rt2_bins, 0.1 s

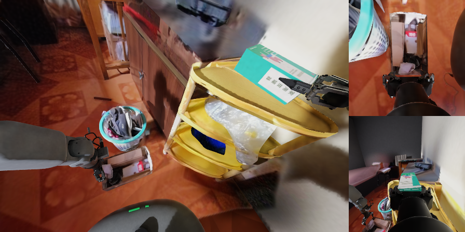R 392 -385 764, 86 47 -21, 47 -88 -4, 77. L 402 191 112, 2 -5 -100, -97 -22 -1, 96. Camera 181 -17 909, 56 -25 -79, -18 -97 18

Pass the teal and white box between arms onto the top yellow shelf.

0 128 127 121 128 129 128 98 127 128 119 128 128 128 0
